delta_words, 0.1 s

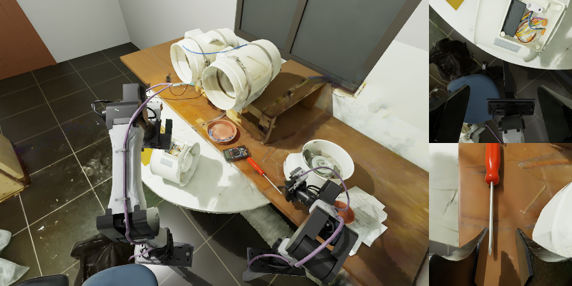R 319 771 384, -49 35 80, 82 -14 56, 34. L -195 545 407, 3 89 46, 100 -2 -4, 87. Camera 827, 2 78 62, 100 -2 0

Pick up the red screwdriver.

R left 2 up 1 near 1 tipaway 0 close 1
